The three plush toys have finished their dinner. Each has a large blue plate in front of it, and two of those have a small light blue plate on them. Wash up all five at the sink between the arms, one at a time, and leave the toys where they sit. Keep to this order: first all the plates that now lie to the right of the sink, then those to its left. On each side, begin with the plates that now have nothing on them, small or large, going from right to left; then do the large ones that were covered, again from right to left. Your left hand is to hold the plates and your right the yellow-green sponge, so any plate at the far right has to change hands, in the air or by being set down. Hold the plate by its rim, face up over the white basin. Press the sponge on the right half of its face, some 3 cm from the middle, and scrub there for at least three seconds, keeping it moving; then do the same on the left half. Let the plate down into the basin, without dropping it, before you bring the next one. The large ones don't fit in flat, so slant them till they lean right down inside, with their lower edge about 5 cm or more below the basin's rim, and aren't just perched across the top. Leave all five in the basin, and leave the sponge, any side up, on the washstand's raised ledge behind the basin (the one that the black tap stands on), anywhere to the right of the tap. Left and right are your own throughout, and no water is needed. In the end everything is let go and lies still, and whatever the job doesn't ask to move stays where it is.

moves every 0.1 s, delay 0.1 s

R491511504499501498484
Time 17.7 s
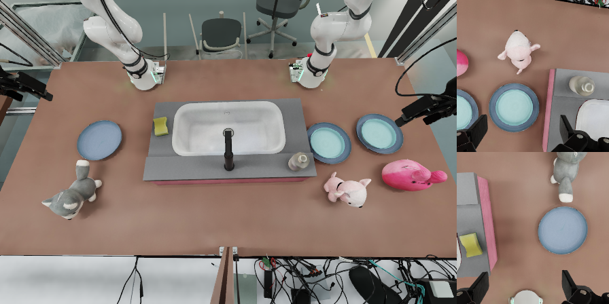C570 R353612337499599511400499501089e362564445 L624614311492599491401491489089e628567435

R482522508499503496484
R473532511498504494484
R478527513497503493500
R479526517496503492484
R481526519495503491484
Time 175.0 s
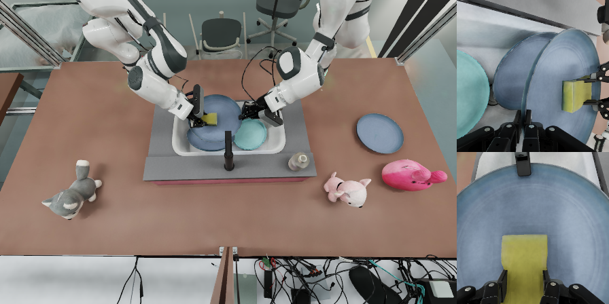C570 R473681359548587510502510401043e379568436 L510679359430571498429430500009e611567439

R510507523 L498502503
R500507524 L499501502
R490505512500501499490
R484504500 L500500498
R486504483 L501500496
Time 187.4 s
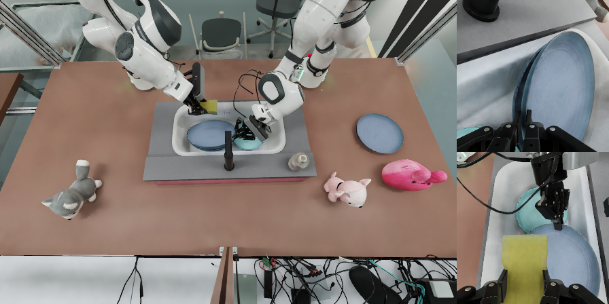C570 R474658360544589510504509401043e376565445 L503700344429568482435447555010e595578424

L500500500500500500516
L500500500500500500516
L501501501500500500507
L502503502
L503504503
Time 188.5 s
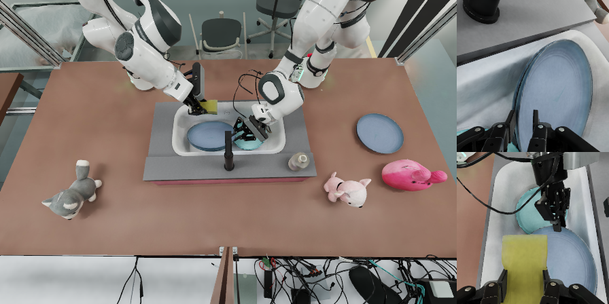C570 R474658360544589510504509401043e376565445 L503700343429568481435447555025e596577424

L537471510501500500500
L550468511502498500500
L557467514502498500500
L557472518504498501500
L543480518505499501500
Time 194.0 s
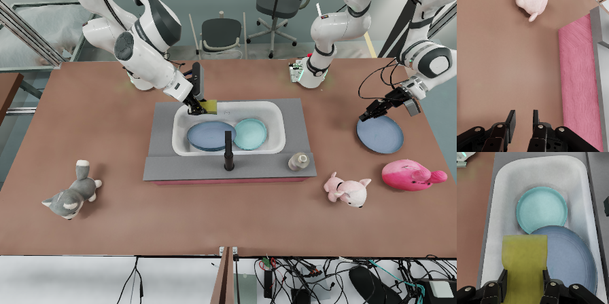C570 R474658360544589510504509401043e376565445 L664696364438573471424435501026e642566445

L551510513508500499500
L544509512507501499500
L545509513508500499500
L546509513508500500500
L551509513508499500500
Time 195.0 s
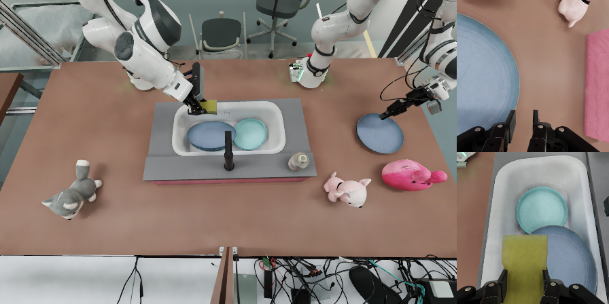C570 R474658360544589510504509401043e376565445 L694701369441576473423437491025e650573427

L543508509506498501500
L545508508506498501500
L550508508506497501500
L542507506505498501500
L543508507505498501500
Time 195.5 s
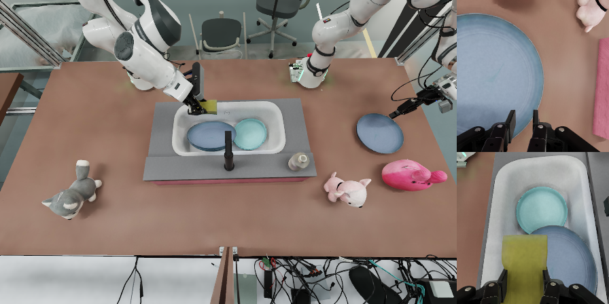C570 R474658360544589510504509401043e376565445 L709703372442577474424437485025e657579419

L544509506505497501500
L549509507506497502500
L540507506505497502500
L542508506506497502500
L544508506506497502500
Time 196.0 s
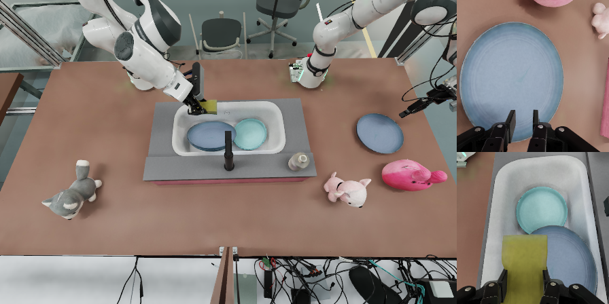C570 R474658360544589510504509401043e376565445 L724705374443578474424437481025e665587414

L546508506507496502500
L540507505507496502500
L537507505507496502500
L532506504507496502500
L528504503507496502500
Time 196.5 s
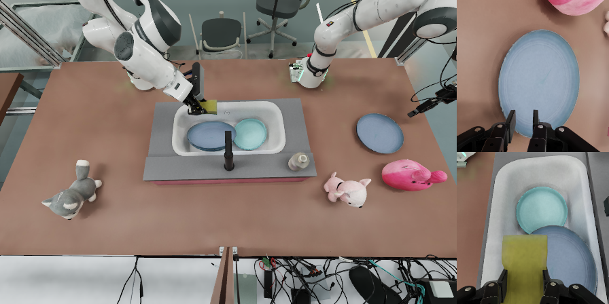C570 R474658360544589510504509401043e376565445 L737708375444578474424438478025e673595412

L525503503506496503500
L521502503506496503500
L518502503506496503500
L516502503506496502500
L514502503506497502500
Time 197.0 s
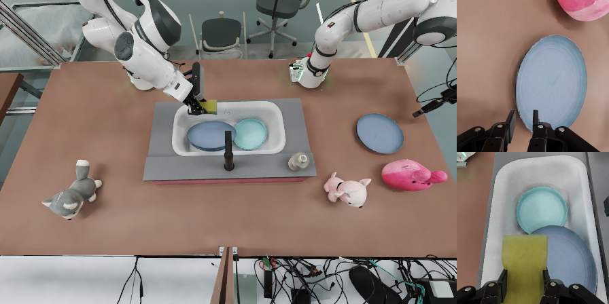C570 R474658360544589510504509401043e376565445 L744709376444579474425438476025e678600412

L513501503506497502500
L513501503505496502500
L511501503505496503500
L508501503505497503500
L505500503505497503500
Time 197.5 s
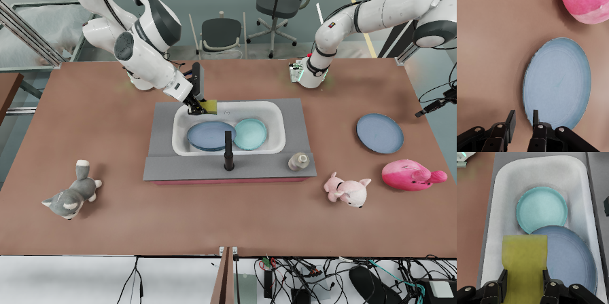C570 R474658360544589510504509401043e376565445 L747709376444579474425438475025e680602412

L504500502505497502500
L503499502505497502500
L503499502505497502500
L503500502505498502500
L503501503504499501500
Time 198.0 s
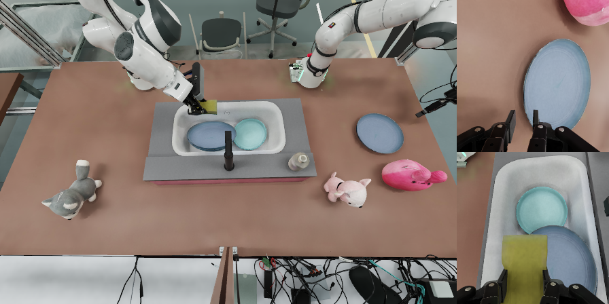C570 R474658360544589510504509401043e376565445 L748709376443578475427438472025e681603412

L502501504
L500501504
L499500504
L499499504
L499499504
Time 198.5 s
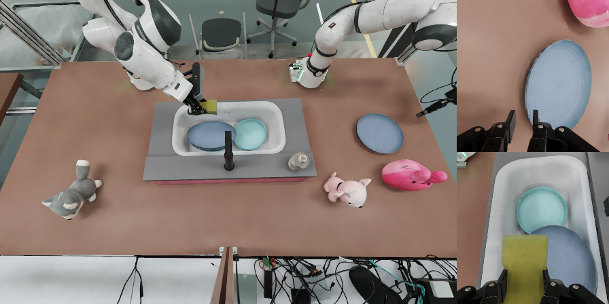C570 R474658360544589510504509401043e376565445 L749710376443578476428438470026e682604412

L499499503
L499498502
L499498501
L499498501
L499498500
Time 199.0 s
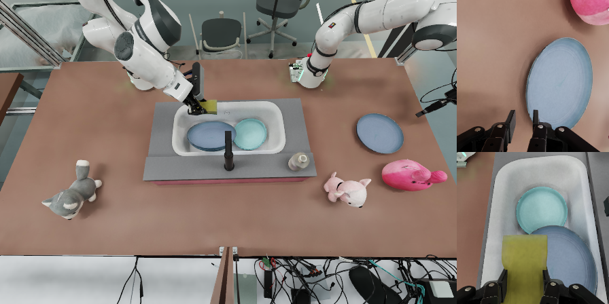C570 R474658360544589510504509401043e376565445 L749710377443579477427438470025e682604412

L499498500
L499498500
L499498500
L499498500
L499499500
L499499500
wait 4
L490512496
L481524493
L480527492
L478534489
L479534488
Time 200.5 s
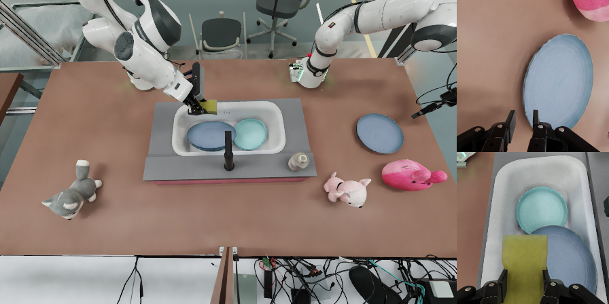C570 R474658360544589510504509401043e376565445 L743714376441578479428438469025e680604410

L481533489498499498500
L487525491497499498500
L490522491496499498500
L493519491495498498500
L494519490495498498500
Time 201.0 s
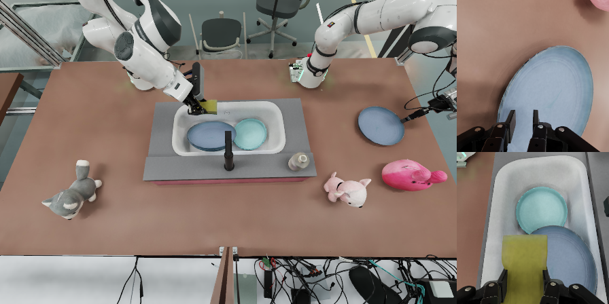C570 R474658360544589510504509401043e376565445 L737722374441578481428438469025e678605408

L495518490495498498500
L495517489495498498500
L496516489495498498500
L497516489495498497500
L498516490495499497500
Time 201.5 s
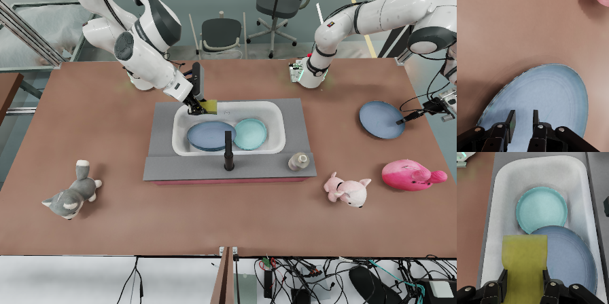C570 R474658360544589510504509401043e376565445 L734725373441578481428438468025e678605407

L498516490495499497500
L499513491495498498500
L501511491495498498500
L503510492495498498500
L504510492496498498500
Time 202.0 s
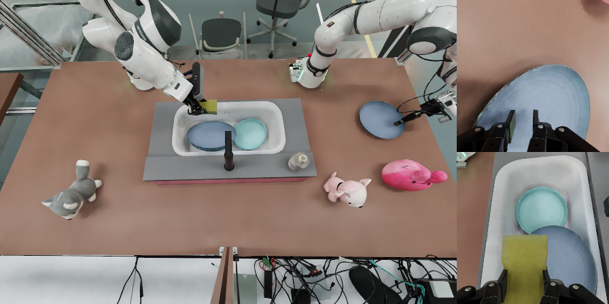C570 R474658360544589510504509401043e376565445 L733727373441578481428438469026e677605407

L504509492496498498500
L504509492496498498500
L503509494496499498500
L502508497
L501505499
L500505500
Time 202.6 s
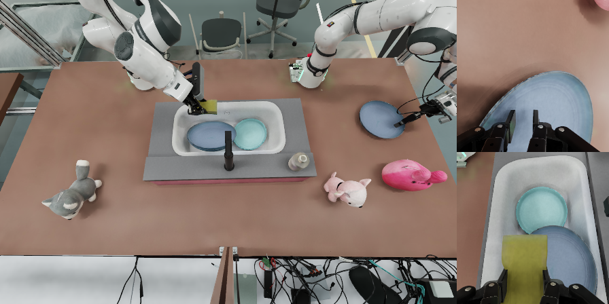C570 R474658360544589510504509401043e376565445 L734728371442578476428438470025e677605406

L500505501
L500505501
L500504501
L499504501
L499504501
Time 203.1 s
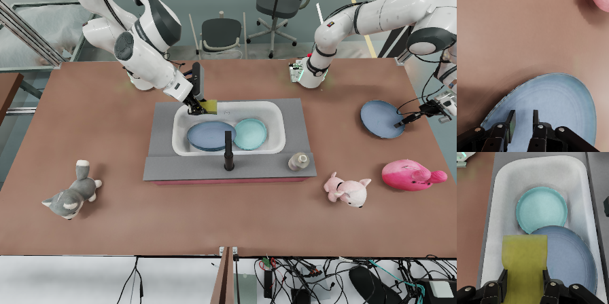C570 R474658360544589510504509401043e376565445 L734729370443578476427438471025e677605407

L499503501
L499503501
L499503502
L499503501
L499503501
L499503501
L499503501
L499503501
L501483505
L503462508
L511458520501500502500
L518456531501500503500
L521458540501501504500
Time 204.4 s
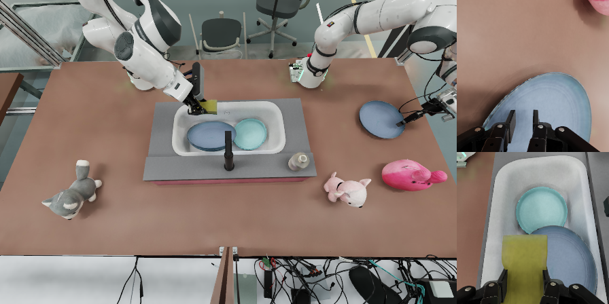C570 R474658360544589510504509401043e376565445 L737725373444579475427438470025e678604408

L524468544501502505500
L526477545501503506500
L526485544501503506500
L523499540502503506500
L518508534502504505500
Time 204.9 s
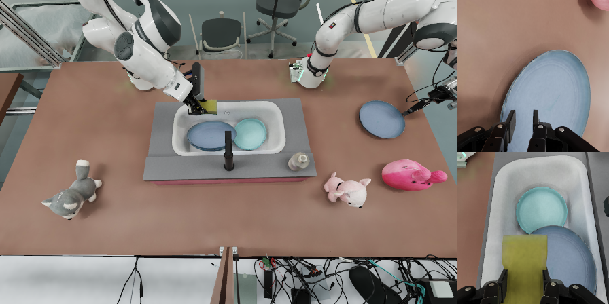C570 R474658360544589510504509401043e376565445 L745721388441576472430435469025e684606413

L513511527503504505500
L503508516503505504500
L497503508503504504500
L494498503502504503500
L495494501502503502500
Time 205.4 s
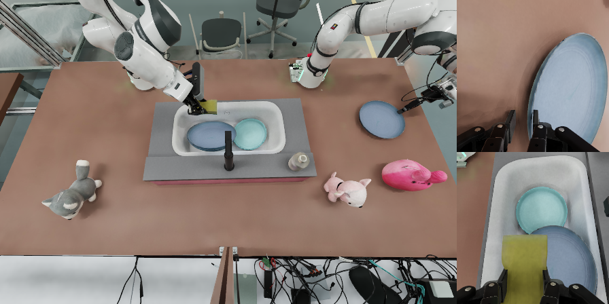C570 R474658360544589510504509401043e376565445 L746730393439574473432433470025e689612415

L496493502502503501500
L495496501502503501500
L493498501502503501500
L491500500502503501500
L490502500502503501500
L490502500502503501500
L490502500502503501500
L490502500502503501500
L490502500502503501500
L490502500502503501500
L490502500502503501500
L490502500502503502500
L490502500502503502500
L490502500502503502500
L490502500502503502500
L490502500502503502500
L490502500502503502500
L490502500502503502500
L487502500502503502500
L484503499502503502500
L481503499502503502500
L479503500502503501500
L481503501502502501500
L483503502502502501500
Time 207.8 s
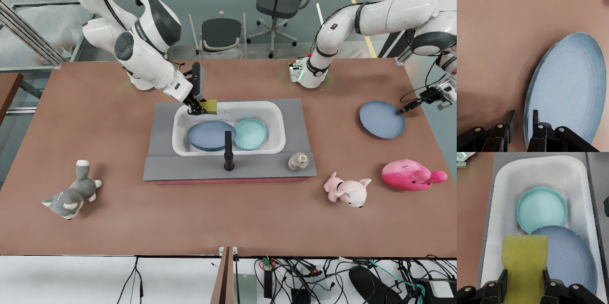C570 R474658360544589510504509401043e376565445 L744730392438574473432433471025e688612414

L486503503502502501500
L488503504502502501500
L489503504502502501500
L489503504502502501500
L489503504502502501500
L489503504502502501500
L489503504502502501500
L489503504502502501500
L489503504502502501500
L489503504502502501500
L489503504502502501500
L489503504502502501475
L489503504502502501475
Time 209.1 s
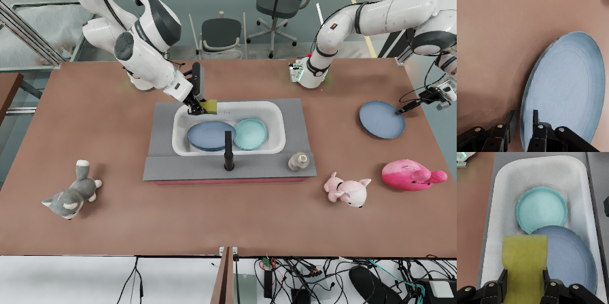C570 R474658360544589510504509401043e376565445 L743730392438574473432432471024e688611414

L489503504502502501477
L492497504502502501492
L493497504502502501493
L493497504502502501493
L493497504
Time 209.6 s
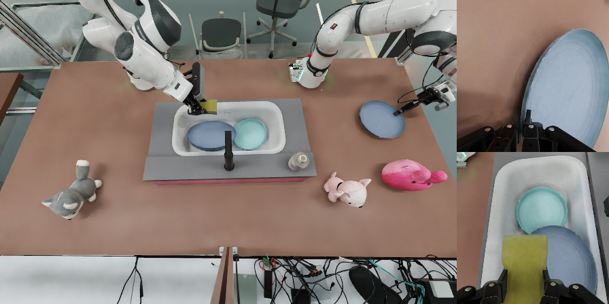C570 R474658360544589510504509401043e376565445 L742732392438574474432432471008e687610414

L493497504
L493497504
L493497504
L491475503502502501493
L489453502502503501493
L478436496502508501493
L470421488501512500493
L473429489500509501493
L465428487500511502493
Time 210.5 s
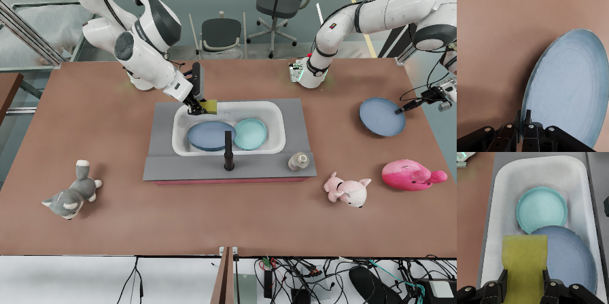C570 R474658360544589510504509401043e376565445 L738723390437575481429434476008e683605413

L460428489500512503493
L454425488501515503493
L465437493501511502493
L464435492500512502493
L462432492501513502493
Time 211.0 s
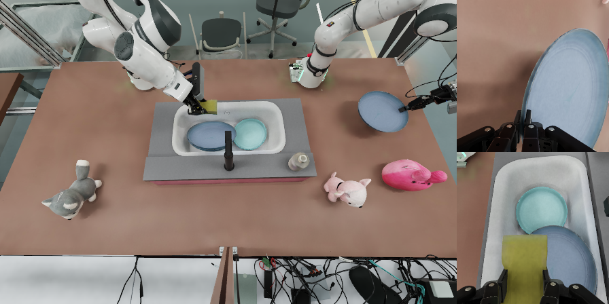C570 R474658360544589510504509401043e376565445 L724705382434575494425434491008e671591414

L457425491501515502493
L468437494501511502493
L480451499501506501493
L491466507
L497474511502498502493
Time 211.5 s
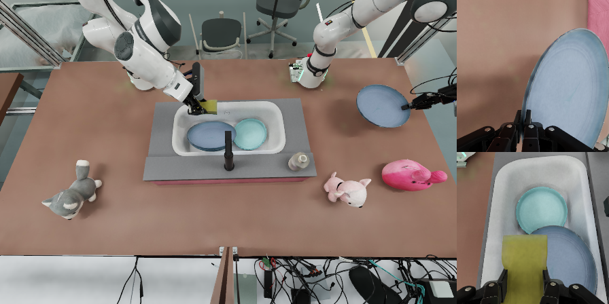C570 R474658360544589510504509401043e376565445 L713692377434575503425434504008e663584416

L499477511503497502493
L500476509502497502493
L501477507502498501493
L501481504
L501488501
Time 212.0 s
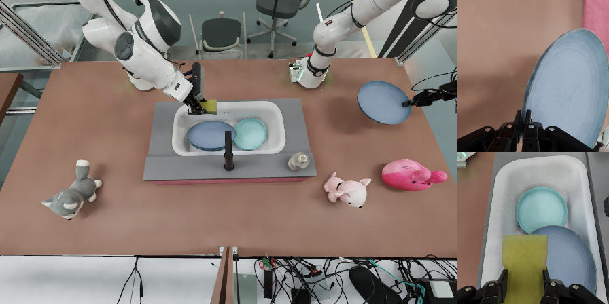C570 R474658360544589510504509401043e376565445 L713688380433574504426433501008e662583418

L501495499
L501502498
L501505498
L501505498
L501505499
L501505499
L502504499
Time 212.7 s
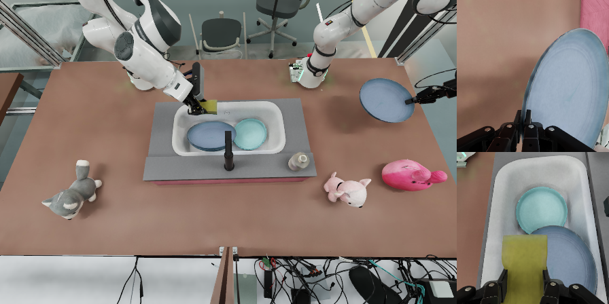C570 R474658360544589510504509401043e376565445 L712686380433574503426433501008e662581419

L502503499
L503501498
L503500498
L502499499
hold
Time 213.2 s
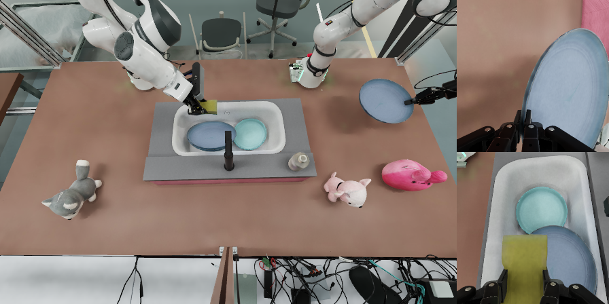C570 R474658360544589510504509401043e376565445 L713686380433574504426433501008e662582419

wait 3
L485499499
L470499497
L455499496
L455498497499499500493
L451496497
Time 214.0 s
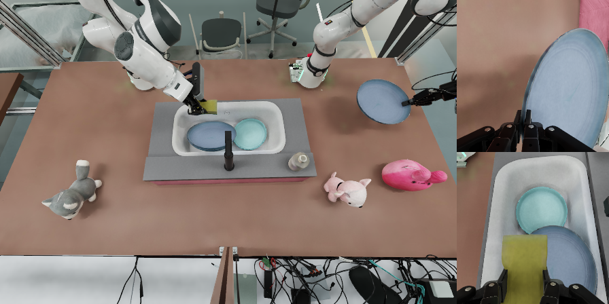C570 R474658360544589510504509401043e376565445 L706687378432573506427431501008e659580420

L449495499498497499493
L445495500498497499493
L452495501498497498493
L451496501498498498493
L449496500498498498493
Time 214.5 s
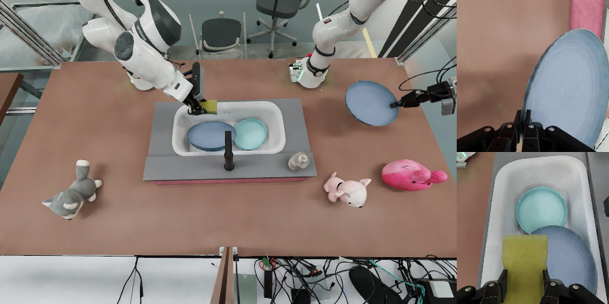C570 R474658360544589510504509401043e376565445 L693686376431572505428431500008e653575425

L445496500498498498493
L453497501498498498493
L451496501498498498493
L450496501498498498493
L446496500498498498493
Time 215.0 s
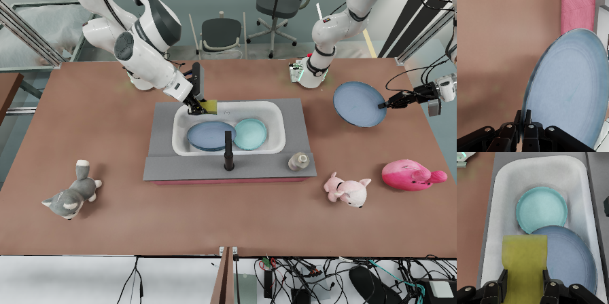C570 R474658360544589510504509401043e376565445 L676686375431572505428431500008e647569434

L454497500498498498493
L453496500498497498493
L451496500498497498493
L446496499497497499493
L454496499497497499493
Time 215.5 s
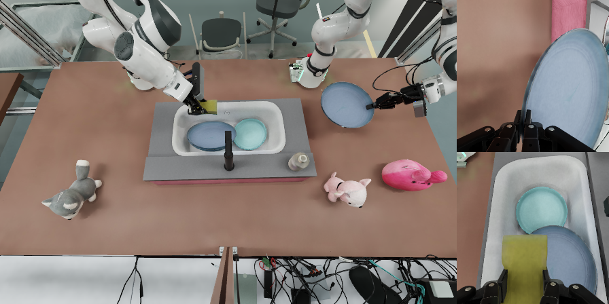C570 R474658360544589510504509401043e376565445 L663686374431572506427431500008e642567441

L452495497497496499493
L450495496496495500493
L445495494496495500493
L451495494496495501493
L450494494496494501493
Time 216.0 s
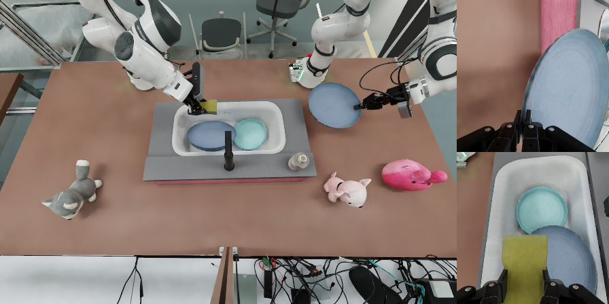C570 R474658360544589510504509401043e376565445 L646685373432573507427432501008e638565449

L449494493496494501493
L444494493496494501493
L452494494496494501493
L451494495496494501493
L450494495496494501493
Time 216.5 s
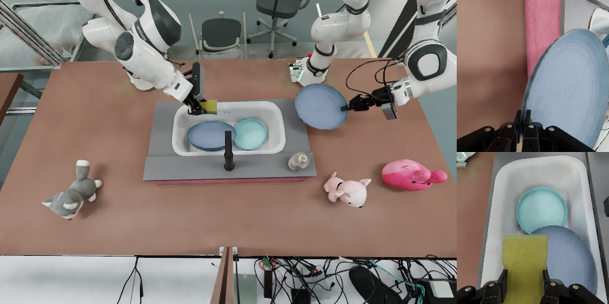C570 R474658360544589510504509401043e376565445 L631685371432573507427432501008e635564454

L446494494496494501493
L454494496496494501493
L454494496496494501493
L453494496496494501493
L448494495497494501493
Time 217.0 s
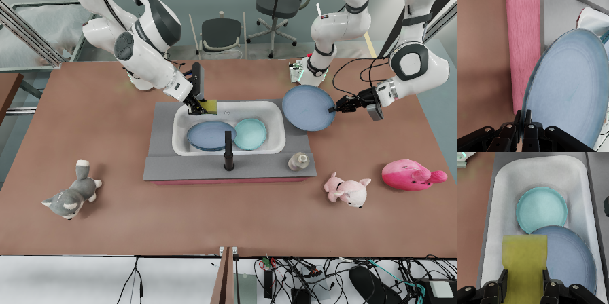C570 R474658360544589510504509401043e376565445 L615685369432573506427432501008e633564458

L456494497497494501493
L455494497497494501493
L455494497497494501493
L451494497497494502493
L459494498497494501493
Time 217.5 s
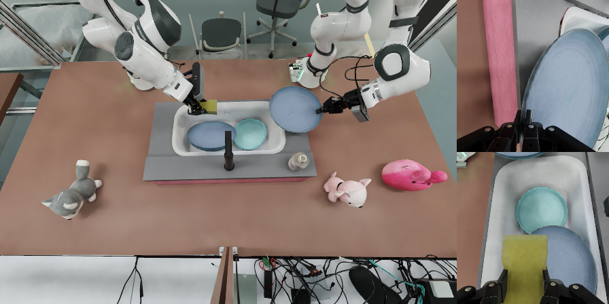C570 R474658360544589510504509401043e376565445 L599684367432573505427432501008e631564460

L458495498497494501493
L457494498497494501493
L453494497497494501493
L461494499498494501493
L461495498498494501493
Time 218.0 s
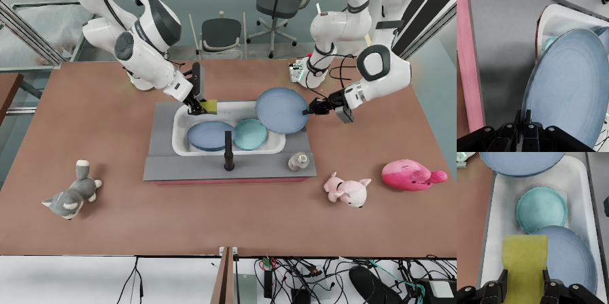C570 R474658360544589510504509401043e376565445 L583683366432573505427431502008e630564460

L460495497498493501493
L456496495498493501493
L464497496498494501493
L463498495498494501493
L461498493499494501493
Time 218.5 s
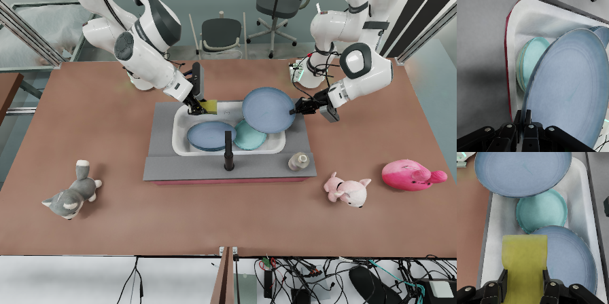C570 R474658360544589510504509401043e376565445 L568682366431572503428431502008e628563460

L456499490499494501493
L463500490500495501493
L461500488500495501493
L459500486500494501493
L454500485499494501493
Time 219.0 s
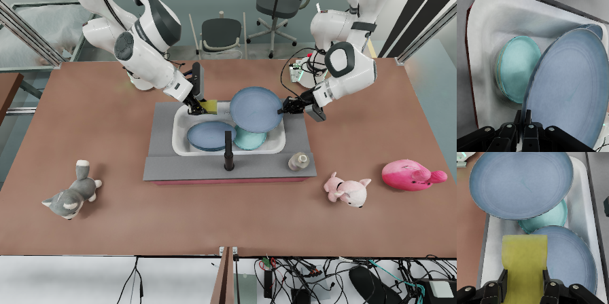C570 R474658360544589510504509401043e376565445 L553681366431572502428431502008e626564457

L462500487499494501493
L461501488500494501493
L460500487500494501493
L455500486500494501493
L462500487499494501493
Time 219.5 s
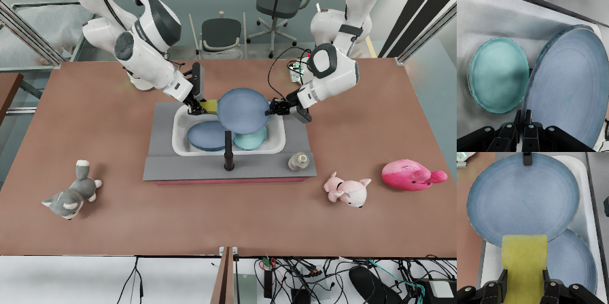C570 R474658360544589510504509401043e376565445 L538681364430572502428430501008e622564451

R500502500 L460500487499494501493
R500503500 L459500487500494500493
R500505500 L455499486500494500493
R500505500 L462499487500494501493
R500518500 L461500486499494501493
